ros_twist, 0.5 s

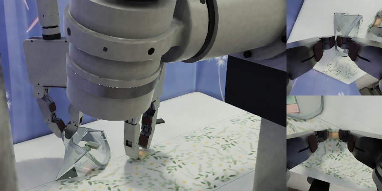R 459 64 22, 9 6 -99, 38 -93 -2, 53. L 572 241 77, -3 -3 -100, -78 -62 4, 18. Camera -342 628 582, 75 -55 -37, -59 -81 0

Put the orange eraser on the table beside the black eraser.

right_twist: {linear: {x: 0.005, y: 0.000, z: -0.015}, angular: {x: 0.01, y: -0.01, z: -0.01}}
right_gripper: {position: 0.048}
left_twist: {linear: {x: 0.000, y: 0.000, z: 0.000}, angular: {x: 0.00, y: 0.00, z: 0.00}}
left_gripper: {position: 0.018}
